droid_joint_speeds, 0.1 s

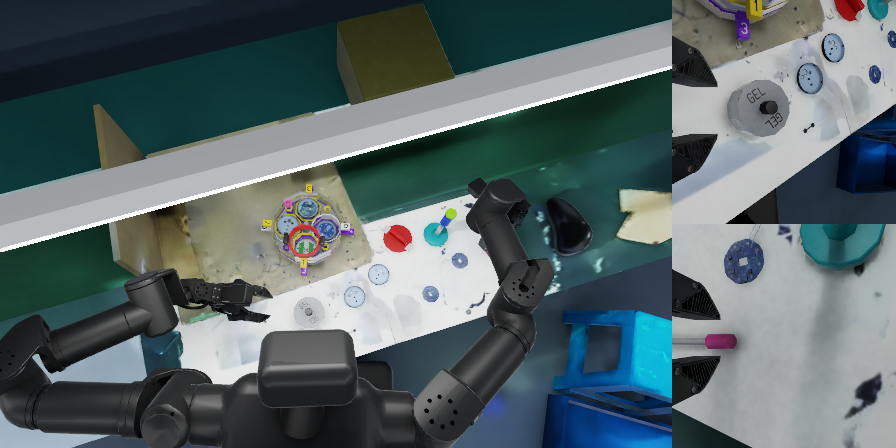R joints -73 -46 88 -55 -12 66 69, 476 -504 51, -18 -11 -98, 56 -83 -1, 34. L joints 59 89 34 -147 33 29 -37, 236 142 140, 0 -61 -79, -100 4 -3, 45. Camera 76 -48 1329, 32 1 -95, 6 -100 1

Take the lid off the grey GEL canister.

[0.00, 0.00, 0.00, 0.00, 0.00, 0.00, 0.00, 0.68, 0.69, 1.61, 0.48, 0.49, 0.88, -0.34, 0.97, 0.58]
